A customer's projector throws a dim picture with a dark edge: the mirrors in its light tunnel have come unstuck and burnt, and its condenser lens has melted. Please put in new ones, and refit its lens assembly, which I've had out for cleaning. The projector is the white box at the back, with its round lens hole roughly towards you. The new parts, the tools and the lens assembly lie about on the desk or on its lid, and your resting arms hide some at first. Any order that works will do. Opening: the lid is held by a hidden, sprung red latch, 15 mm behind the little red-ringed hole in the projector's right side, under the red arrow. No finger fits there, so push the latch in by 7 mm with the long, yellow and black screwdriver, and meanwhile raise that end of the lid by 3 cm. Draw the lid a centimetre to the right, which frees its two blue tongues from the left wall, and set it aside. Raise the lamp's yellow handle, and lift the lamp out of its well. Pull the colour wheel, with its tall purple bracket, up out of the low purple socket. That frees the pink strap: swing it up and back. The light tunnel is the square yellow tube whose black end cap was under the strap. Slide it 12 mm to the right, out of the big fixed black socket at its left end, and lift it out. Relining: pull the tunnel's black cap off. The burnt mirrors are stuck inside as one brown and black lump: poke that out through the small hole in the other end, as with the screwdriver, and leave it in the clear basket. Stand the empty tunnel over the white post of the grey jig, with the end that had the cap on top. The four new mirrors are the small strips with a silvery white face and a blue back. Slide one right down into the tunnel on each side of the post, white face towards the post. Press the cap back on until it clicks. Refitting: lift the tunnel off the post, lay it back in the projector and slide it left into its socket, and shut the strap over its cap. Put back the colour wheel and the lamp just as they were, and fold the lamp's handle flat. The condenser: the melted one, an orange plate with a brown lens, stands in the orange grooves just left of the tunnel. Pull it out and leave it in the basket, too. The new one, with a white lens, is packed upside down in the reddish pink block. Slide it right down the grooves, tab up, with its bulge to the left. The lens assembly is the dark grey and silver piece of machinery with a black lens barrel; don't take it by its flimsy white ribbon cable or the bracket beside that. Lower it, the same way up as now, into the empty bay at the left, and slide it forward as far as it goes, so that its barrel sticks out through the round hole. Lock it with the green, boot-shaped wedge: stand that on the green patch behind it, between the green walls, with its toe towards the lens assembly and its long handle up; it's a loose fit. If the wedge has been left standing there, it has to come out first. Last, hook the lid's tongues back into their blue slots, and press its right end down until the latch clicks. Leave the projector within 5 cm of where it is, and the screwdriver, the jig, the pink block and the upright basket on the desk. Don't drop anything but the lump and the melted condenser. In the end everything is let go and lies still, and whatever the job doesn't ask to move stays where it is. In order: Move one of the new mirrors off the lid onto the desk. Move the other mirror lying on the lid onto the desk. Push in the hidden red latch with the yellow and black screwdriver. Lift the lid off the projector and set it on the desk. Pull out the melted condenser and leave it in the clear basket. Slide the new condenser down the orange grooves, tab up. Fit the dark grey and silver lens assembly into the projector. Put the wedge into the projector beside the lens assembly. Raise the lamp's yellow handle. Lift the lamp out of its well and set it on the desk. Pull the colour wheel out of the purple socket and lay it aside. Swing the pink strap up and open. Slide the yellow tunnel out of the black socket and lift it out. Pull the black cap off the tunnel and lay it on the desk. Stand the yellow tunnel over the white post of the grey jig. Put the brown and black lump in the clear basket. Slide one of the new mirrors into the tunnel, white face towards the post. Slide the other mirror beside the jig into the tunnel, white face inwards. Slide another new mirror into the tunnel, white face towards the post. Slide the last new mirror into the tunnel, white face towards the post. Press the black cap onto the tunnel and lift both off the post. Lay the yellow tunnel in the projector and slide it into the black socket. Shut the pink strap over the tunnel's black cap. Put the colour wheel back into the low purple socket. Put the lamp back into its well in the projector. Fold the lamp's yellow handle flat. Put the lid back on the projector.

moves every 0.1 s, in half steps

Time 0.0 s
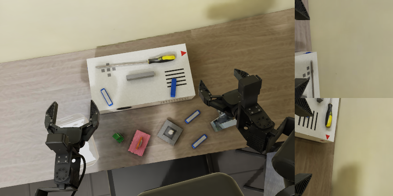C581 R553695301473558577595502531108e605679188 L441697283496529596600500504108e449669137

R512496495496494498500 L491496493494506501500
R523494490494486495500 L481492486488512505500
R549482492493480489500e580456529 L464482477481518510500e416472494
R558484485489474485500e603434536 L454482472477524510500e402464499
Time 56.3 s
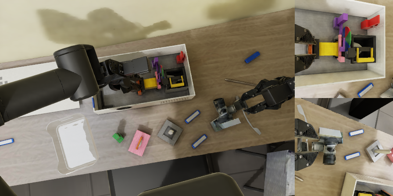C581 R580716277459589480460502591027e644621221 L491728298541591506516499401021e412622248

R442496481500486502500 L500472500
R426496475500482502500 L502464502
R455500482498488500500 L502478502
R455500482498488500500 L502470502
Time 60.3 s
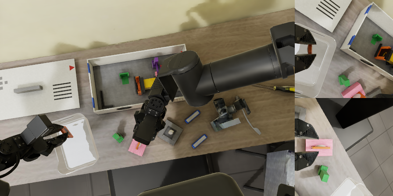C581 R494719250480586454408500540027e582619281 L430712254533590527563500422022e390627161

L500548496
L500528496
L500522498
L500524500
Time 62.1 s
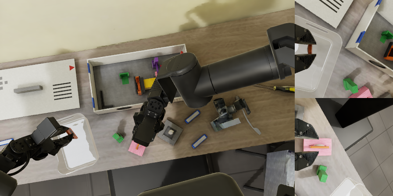C581 R493722249480586454408500540027e581621281 L430724253533591527563500422022e388626166

R494540475
R496540474
R496536478500502498500
R497528484
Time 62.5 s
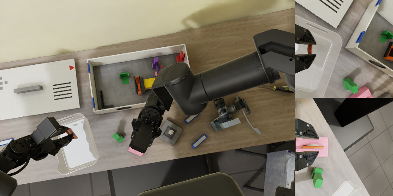C581 R491728245480587454409500541027e578625281 L430724253533591527563500422022e388626166

R499522486
R501512494500500500474
R504506498500500500474
R504502500500500500483
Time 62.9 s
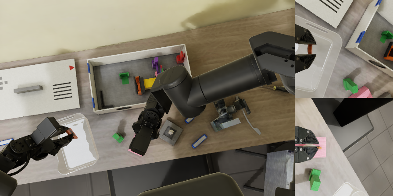C581 R491730244479586454409500541005e577626281 L430724253533591527563500422022e388626166

R504502500
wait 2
R502494498
R502486498
R500472500 L500500500500500500518
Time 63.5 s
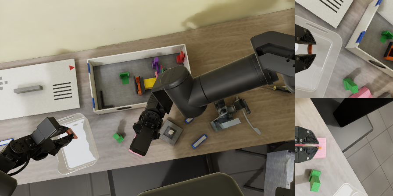C581 R491729243480586454409500541006e578625281 L430724253533591527563500422022e388626166

R498464502 L500500500500500500518
R498446504 L500474500500500500515
R498434502 L500448500500500500506
R497440506501498506496 L497428506
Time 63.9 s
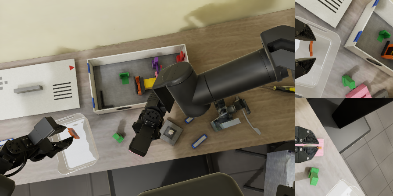C581 R491719243479586454409500541006e581620281 L431718253533591525563499422037e389626164

R499454508503498510496 L497424508
R503462508503498510496 L497422508
R500472504501498508496 L497448506
R503482508504498518496 L509454509505504490500
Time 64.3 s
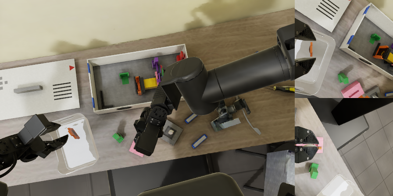C581 R492713245473585455408492539006e587617280 L431706253535590526562499422037e390627160

R507486513507496533496 L524450506506510478500
R515488515507496537496 L529466513509512471500
R517490514505496537496 L531490513509512467500
R515488513505496537496 L533502509507512465500
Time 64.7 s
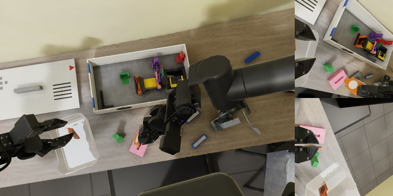C581 R493710247455579458412468535006e599619276 L438700255553580527554492416037e392628157

R515490515505498537496 L533502509507512465500
R514490517505498537496 L535502509509514465500
R516492518505496537496 L535502507509514467500
R516492520505496537496 L535504507507514467500
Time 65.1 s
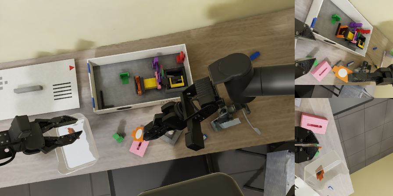C581 R496707251434563459425441529006e610624270 L447699258577559525541485410037e390629163

R514492519505498537496 L537504509507516465500
R512490519507498537496 L535506507507516467500
R512490519507496537496 L534506505505516466500
R512488519507496537496 L534506505505516466500
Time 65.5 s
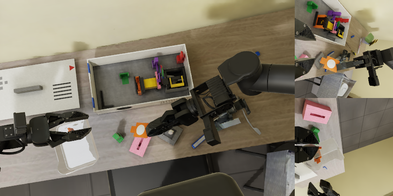C581 R498704254420544459444421524006e613629267 L455697261592534519526483405037e385626183

R512490521507498537496 L532514503505516470500
R512488519505498537496 L535520495505518470500
R512488519505496537496e486522503 L539520493505518466500e535562622
R510488519507496537496e481524506 L541516496505518466500
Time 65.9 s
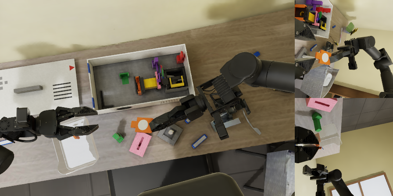C581 R501701257412523458467407519006e612634266 L462697263599510510511485402037e389628213

R510490517507496537496 L543514496505518466500
R510490517507496537496 L546508500507516467500
R509490515507496535496 L546506502507514468500
R503494512504498520496 L532504501504510480500
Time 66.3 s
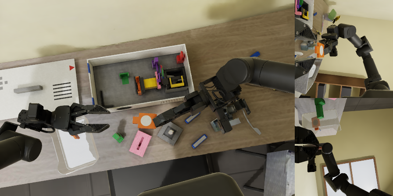C581 R504699260410503456491401513006e609640267 L470698263599487499497489401037e397644223

R499496508501498514496 L526502498501504492500
R501494508503498514496 L524498500
R501498506503500512496 L524496498
R499496506503500508496 L518496498
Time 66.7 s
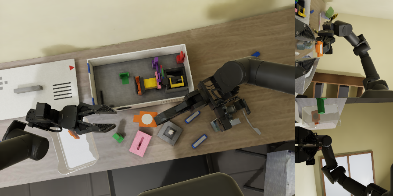C581 R504698261411495455499401512006e607642267 L474698264599485499497489401037e399646225

R500496504501500508496 L516496497
R499494506501500508496 L516496497
R500498504501500506496 L514496497e499502494
R499496506503500508496 L514496499e499504494
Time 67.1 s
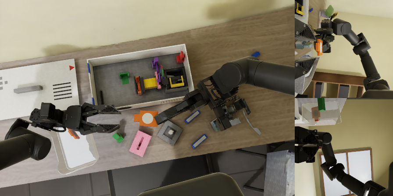C581 R505697262411491455504401511006e606643267 L478698263599486498496489401037e400646225

R500496504501498506496 L510496501
R498498502 L504498498
R498498502
hold
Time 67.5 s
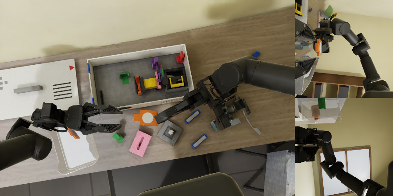C581 R505697262412490454506401511006e605644267 L479697263599485498496489401037e400646225

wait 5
L510500503
L521500508
L533498507
L536496503
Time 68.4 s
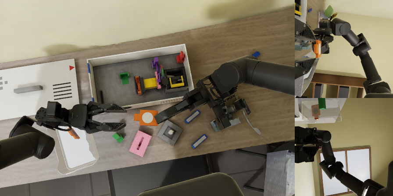C581 R505697262412490454506401511006e605644267 L483697264599486498497489401037e400646226

L530496501
L524498500
L522498500
L520498500
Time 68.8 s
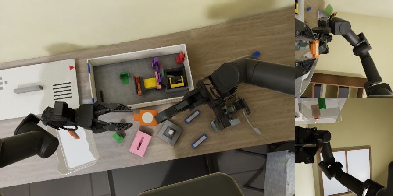C581 R505697262412490454506401511006e605644267 L487697264599485498497489401037e402646228

L516496499
L512498499
L512498499
L514498499
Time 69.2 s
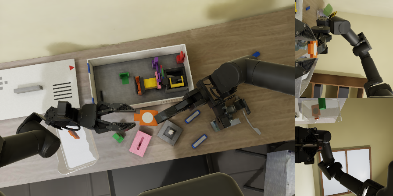C581 R505697262412490454506401511006e605644267 L490696264599485498497489401037e402646229

L512498499
L508500501500500500463
L504502500500500500463
L502500500500500500473
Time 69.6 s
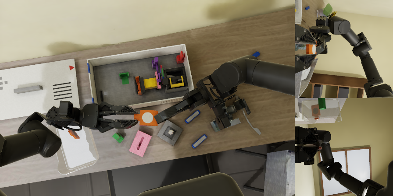C581 R505697262412490454506401511006e605644267 L491696264599485498497489401022e402646229

L502500500500500500480
L502500500500500500480
L502500500500500500480
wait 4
R498500500500502500516
R498500500500502500516
R500500498500500502513
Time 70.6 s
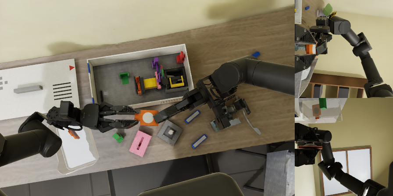C581 R504697263412489455506401511017e605644267 L491696264599485498497489401022e403646229

R502502498500500500505
hold
hold
hold
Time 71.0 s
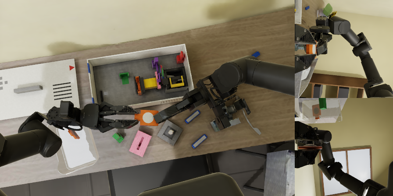C581 R505697263412490455506401511020e605643267 L491696264599485498497489401022e403646229

hold
R523504510
R546506522
R564516526511492493513
R568520520519482488514
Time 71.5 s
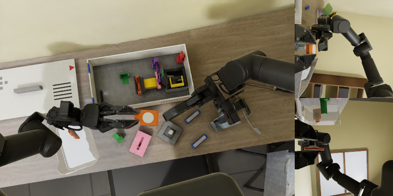C581 R514699265414494450504400507026e606641268 L491696264599485498497489401022e402645230

R555516515526478484510 L499504506499500508490
R542516506528478482500 L499506512498500518490
R534512497528476484500 L500504524499498528490
R535512495528476484500 L499504532501498534490
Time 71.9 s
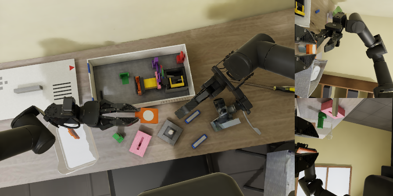C581 R523703266424514437493401487033e607634270 L492698267600501499499487401022e400637231

R535512495528476482500 L499504534503498538490
R536512497528476482500 L499504534503498538490
R534512497528474484500 L499500534503500538490
R537512495528474484500 L501502534501500538490
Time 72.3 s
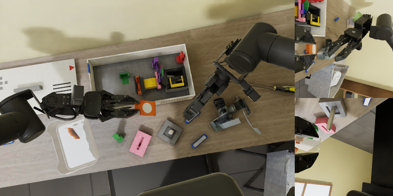C581 R530706265439536430485407465033e607627271 L491701274596529500504488401022e398621233

R537512495528476484500 L501502534503498538490e501428506
R537512495528476484500 L503502530503500538490e507430507
R537512495528476482500e497454506 L503498532503500536490
R535512495528476482500e495454506 L503500534503500536490
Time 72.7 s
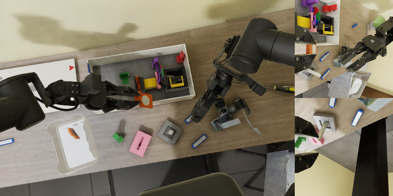C581 R538709264456557430483419445033e608619272 L491702280584554501508490401022e400607235

R536512497528474482500 L501504530501498538490
R537512495528474484500 L501504530501498538490
R537512495528474484500 L503502530501500538490
R539512495528474482500 L503504532501500538490
